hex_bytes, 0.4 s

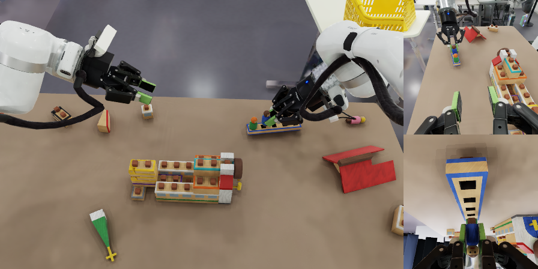R 194 718 631, -70 71 -9, 11 -1 -99, 22. L -133 582 597, 91 40 -11, -5 -16 -99, 44. Camera 778, 0 78 62, 100 0 0

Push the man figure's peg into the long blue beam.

8267FA823800800800FE78008008008008008007FC
